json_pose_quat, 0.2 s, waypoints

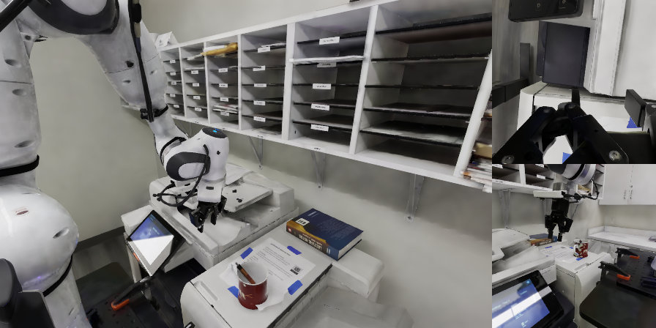R 437 107 150, 3 24 -97, 100 0 3, 52. Camera 11 -460 616, 70 63 -34, 67 -74 -1
{"arm": {"position": [0.437, 0.107, 0.150], "rotation": [0.076, -0.699, -0.705, -0.097], "gripper": 0.052}}

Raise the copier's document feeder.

{"arm": {"position": [0.456, 0.156, 0.127], "rotation": [0.091, -0.717, -0.684, -0.095]}}
